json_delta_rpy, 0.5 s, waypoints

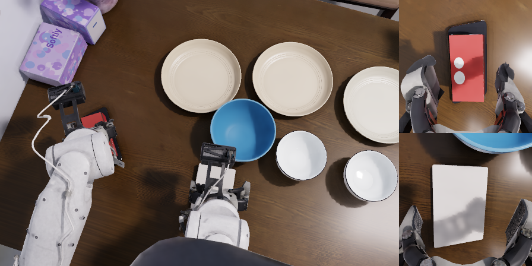R 342 25 57, 50 8 -86, 17 -99 0, 116. L 378 334 80, 42 29 -86, 56 -83 0, 72. Camera 176 20 1027, 27 8 -96, 30 -96 0

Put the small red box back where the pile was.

{"right": {"position": {"x": -0.6, "y": 10.5, "z": -49.7}, "rotation": {"roll": -1.3, "pitch": 6.5, "yaw": -2.9}, "grip": 0.83}, "left": {"position": {"x": 2.9, "y": 3.1, "z": -43.6}, "rotation": {"roll": -1.2, "pitch": 1.9, "yaw": 0.4}, "grip": 0.55}}
